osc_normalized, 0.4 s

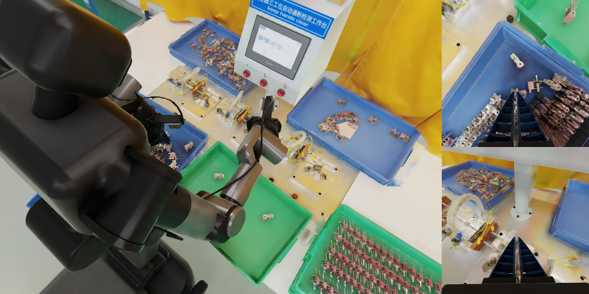R 553 -160 50, 68 40 -62, 51 -86 0, 6. L 253 66 46, 24 -30 -92, -76 -64 1, 5. Camera -58 -435 959, 39 31 -86, 62 -78 0

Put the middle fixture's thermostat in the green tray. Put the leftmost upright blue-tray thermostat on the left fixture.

[-0.041, -0.016, 0.269, 0.000, 0.001, -0.002, 1.00, 0.024, 0.004, 0.251, 0.001, -0.002, 0.003, 1.00]
